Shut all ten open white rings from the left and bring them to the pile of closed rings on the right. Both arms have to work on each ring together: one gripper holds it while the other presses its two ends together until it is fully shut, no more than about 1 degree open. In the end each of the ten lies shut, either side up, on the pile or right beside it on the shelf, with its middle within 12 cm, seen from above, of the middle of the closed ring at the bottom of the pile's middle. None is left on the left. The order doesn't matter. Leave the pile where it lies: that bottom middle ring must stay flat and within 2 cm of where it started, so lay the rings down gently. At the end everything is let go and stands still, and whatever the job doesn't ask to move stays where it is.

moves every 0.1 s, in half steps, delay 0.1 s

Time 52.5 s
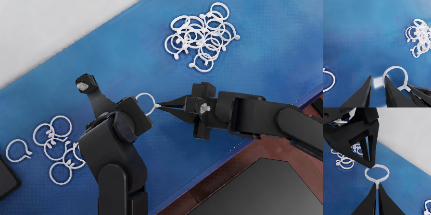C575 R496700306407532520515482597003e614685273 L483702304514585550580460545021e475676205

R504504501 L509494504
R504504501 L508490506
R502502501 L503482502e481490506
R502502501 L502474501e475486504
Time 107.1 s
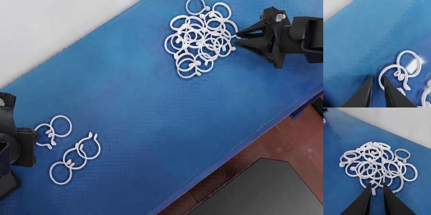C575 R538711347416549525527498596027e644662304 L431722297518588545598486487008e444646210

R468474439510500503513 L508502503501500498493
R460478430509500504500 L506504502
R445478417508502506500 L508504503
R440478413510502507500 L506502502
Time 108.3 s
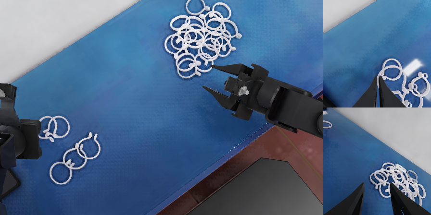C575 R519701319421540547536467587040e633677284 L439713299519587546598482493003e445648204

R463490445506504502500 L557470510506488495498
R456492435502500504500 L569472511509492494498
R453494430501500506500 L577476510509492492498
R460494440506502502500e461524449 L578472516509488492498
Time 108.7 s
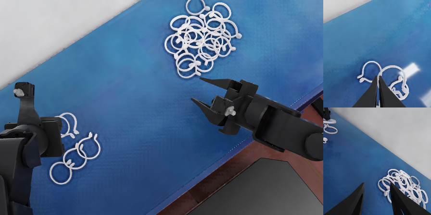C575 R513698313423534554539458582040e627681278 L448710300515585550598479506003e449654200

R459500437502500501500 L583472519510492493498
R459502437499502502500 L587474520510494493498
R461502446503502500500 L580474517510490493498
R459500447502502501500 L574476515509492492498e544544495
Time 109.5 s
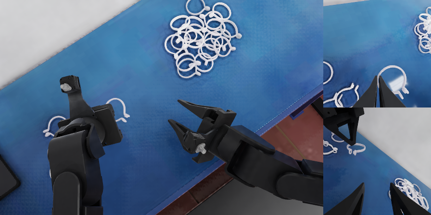C575 R503698303425532559541452578040e616685269 L473706305514581557593470520003e461666200

R476498479 L541486505505496496498
R478498486 L532488504504496498498
R477496488 L534486505505498496498
R477494488 L530488503
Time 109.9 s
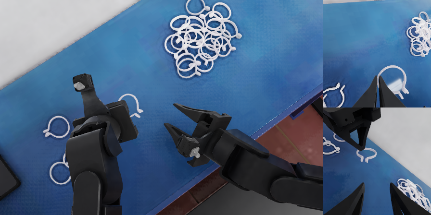C575 R501699303426532559541451577040e614685269 L478704307513579560592468523003e465669201

R480494487 L526490502504498498498
R480496487 L523490502
R480494487 L526492502502498497498
R478494489 L524492501
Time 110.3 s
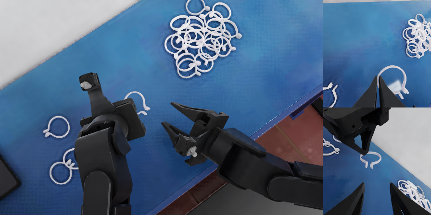C575 R500700303426532559540451577040e613685269 L481703307512579561591467525003e467670201

R481494488 L526492499504500498498
R484494488 L517494498
R485494486 L512496497
R486494485 L508494499
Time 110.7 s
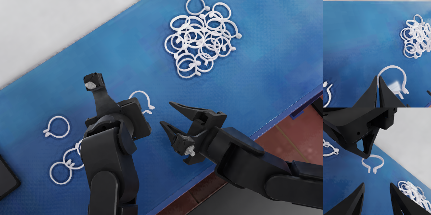C575 R500700303425531559540451577040e613685269 L482703307512578561591466525003e468671201

R486494485 L508494499
R485494486 L508494499
R488494489 L508496499
R493498492 L504498498
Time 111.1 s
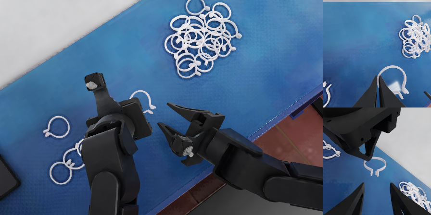C575 R499699302425531558541453578040e612686269 L483703307512578561591466525003e468671201

R496500495
R496500495
hold
hold
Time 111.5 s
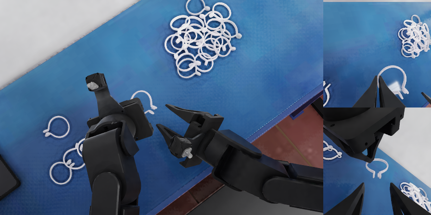C575 R498699302425531558541453578040e611686268 L483702307513578562591466524003e468671201

hold
hold
R490502503498508506500
R482504504496516512500
R478508499494514511500
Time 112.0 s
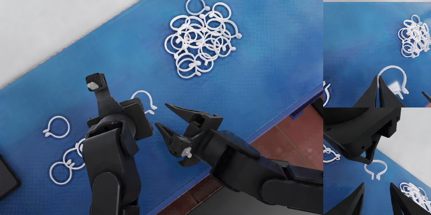C575 R496698302426528561547456577040e609686267 L483702307513578562591466524003e468671201

R488512503496506502500
R499516514
R500512523
R498508523e493500522
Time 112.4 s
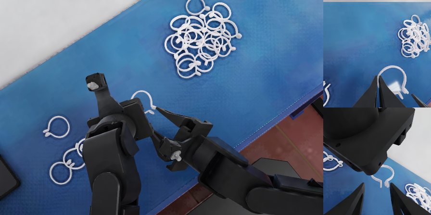C575 R493699302427528562550459576040e604687265 L483702307513578562591466524003e468671201

R497506520e495500524
R498504516
R502510507
R506512505
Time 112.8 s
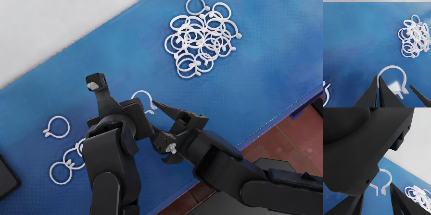C575 R491699304427527563550459576040e603687267 L483702307513578562591466524003e468671201

R506508505501500498460
R506506505501500498460
R506506505501500498475
R505506504501500498495
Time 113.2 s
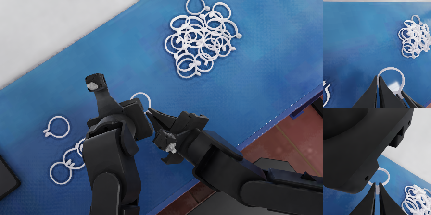C575 R492699304428527563551459576003e603687267 L483702307512578562591466525003e468671201

R506506505
R506506505
R505504504
R505504504
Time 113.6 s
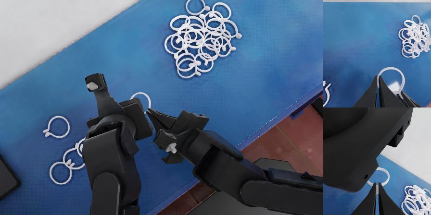C575 R492699304427527563551459576003e603687267 L483702307512578562591466525003e468671201

R505504504
R505504504
R503504502
R503504502
R503504502
R503504500
R503504500
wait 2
L500500500500500500518
L500500500500500500518
R500504500 L498494499500500500514
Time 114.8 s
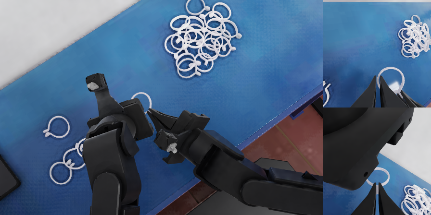C575 R493700305428528563550457576003e603686267 L483702307512578562591466525018e468671201

R496500499 L497490498
R496502499 L495486496
R497504500 L492486497
R499504502e499500512 L491488496
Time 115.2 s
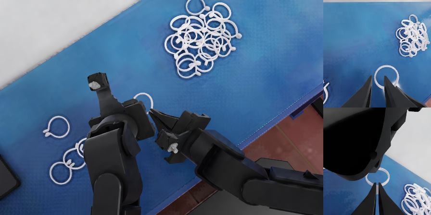C575 R493702305428528563550458576003e604686268 L485701307514578561591465523019e468671201

Re499500512 L488494496
R496496499 L487498498
R489490494 L487500498
R488488493 L487500498
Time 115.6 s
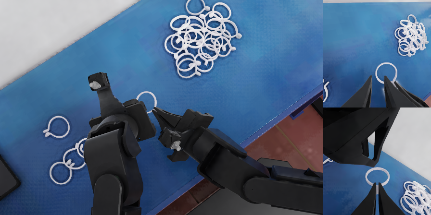C575 R494703306428529564550457575003e605686269 L485700306514578562591466523019e468671200

R489490494 L487500498
R491492496 L490500497
R494494495 L496500499
R495494496
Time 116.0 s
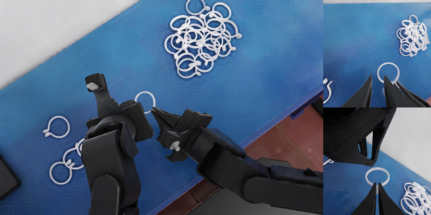C575 R494703305428528563550457575003e604686269 L483700306513578561591466524019e467671200

R495496496
R495496496
R497498498
hold
hold
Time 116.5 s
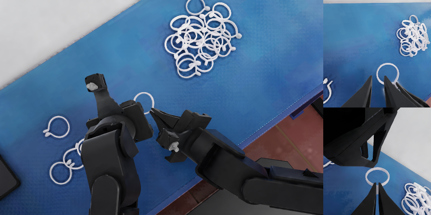C575 R493702305428528563550458576003e605686270 L483700306513578561591466524019e466670200

hold
R520502517496498499498 L472498497499504502500
R541504533491494498498 L446498489498508503500
R559500561484490495498 L425504487490514513500
R570508584477490490498 L432522481484522518500
R563496597480490493498 L447526488482528517500
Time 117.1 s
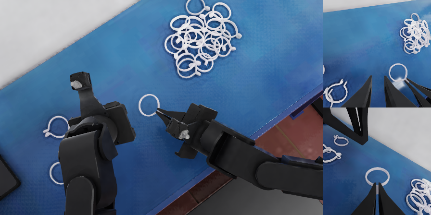C575 R500705311423542548540474588003e613683279 L473697304516581557596474511019e458663199

R550492590478488496498 L453532483481530516500
R554500588478488493498 L450534483482530517500
R557508590477488490498 L447536481481528518500
R555514591478488489498 L448538479480528517500
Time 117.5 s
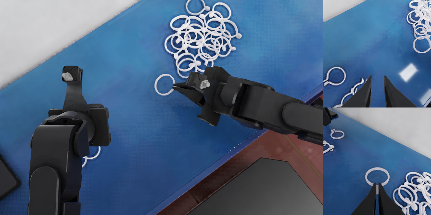C575 R506705320419551529530492595003e620678291 L466700302518587546598484492019e451656202

R553522592478490489498 L450536480480530517500
R551542585490498490498 L446536479480528517500
R551556578502504491498 L444536481481526518500
R537552545502504491498 L446538479481528518500
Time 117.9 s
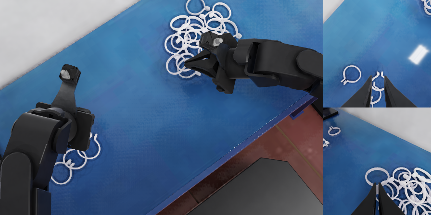C575 R511709332419555519523501597003e624673301 L458703300517593534595494470019e445648206

R528538529502504491498 L448540479480528517500
R520516520 L450542480481526518500
R517510518 L459542485484524515500
R517508518 L478534489487514508500
